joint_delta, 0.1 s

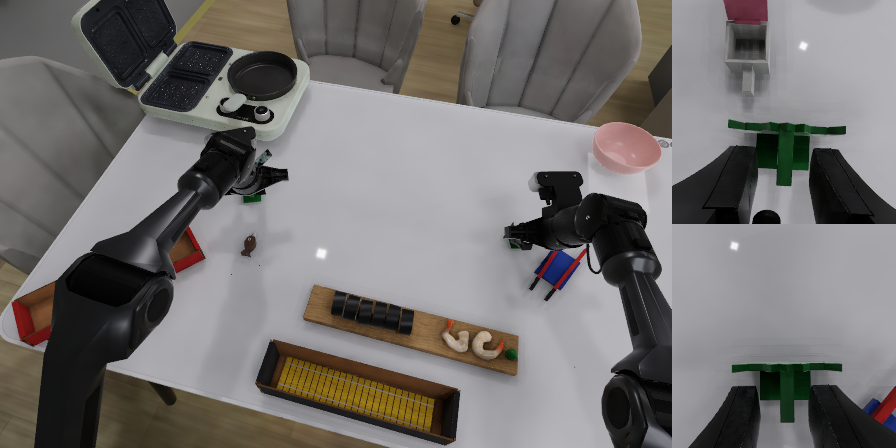R joints 2 134 -120 7 51 -15, 576 -255 48, 44 12 -89, 25 -97 0, 24. L joints -5 136 -117 12 50 -33, 566 280 48, 43 16 -89, 36 -93 0, 24. Camera 105 -3 695, 54 12 -83, 22 -97 0

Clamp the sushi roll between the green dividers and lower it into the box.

R500500504500497501501 L499497502500501499501
